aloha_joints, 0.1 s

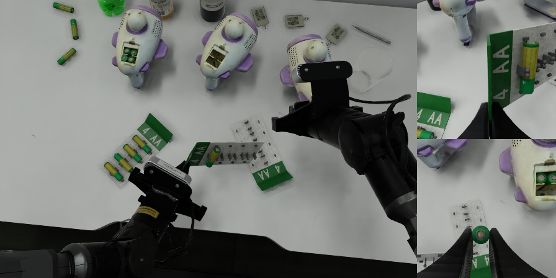R joints 23 87 -62 4 42 4, 342 -160 204, 43 25 -86, 28 -95 -13, 13. L joints -75 96 -35 -86 -44 51, 230 32 129, 76 -25 -60, -38 -92 -10, 1. Camera 101 -30 863, 25 3 -97, 12 -99 0
[-1.307, 1.672, -0.615, -1.499, -0.775, 0.886, 0.01, 0.408, 1.514, -1.079, 0.064, 0.733, 0.065, 0.13]

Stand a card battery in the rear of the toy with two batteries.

[-1.307, 1.672, -0.615, -1.499, -0.775, 0.886, 0.00, 0.284, 1.579, -1.090, 0.040, 0.588, -0.071, 0.00]
